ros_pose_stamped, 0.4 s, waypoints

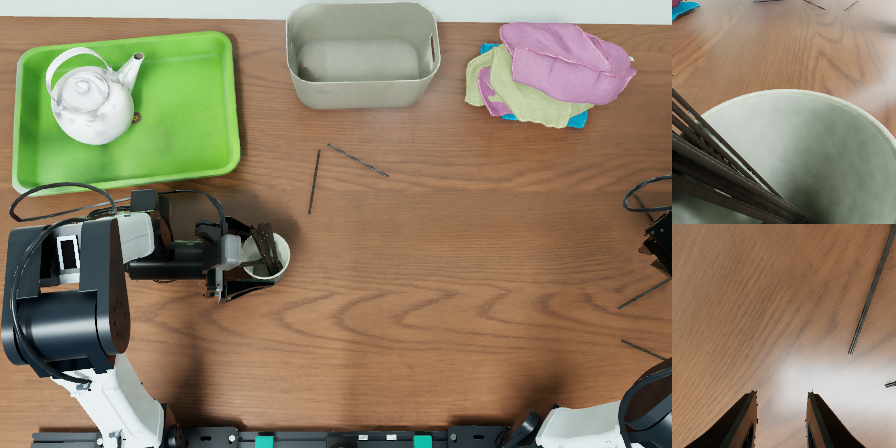R 266 -442 134, 16 0 -99, -79 -60 -13, 21. L 274 118 63, 6 -97 -23, -100 -6 0, 66. Camera 44 39 904, 33 -3 -94, -1 -100 3
right_pose: {position: {x: 0.2664, y: -0.4417, z: 0.1336}, orientation: {x: -0.892, y: 0.445, z: -0.070, w: 0.037}}
right_gripper: {position: 0.0214}
left_pose: {position: {x: 0.2742, y: 0.1180, z: 0.0634}, orientation: {x: 0.572, y: -0.539, z: 0.452, w: 0.423}}
left_gripper: {position: 0.0661}

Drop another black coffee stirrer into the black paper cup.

right_pose: {position: {x: 0.2672, y: -0.5173, z: 0.1196}, orientation: {x: -0.855, y: 0.519, z: -0.006, w: 0.002}}
right_gripper: {position: 0.0222}
left_pose: {position: {x: 0.2740, y: 0.1179, z: 0.0635}, orientation: {x: 0.572, y: -0.538, z: 0.451, w: 0.424}}
left_gripper: {position: 0.0655}
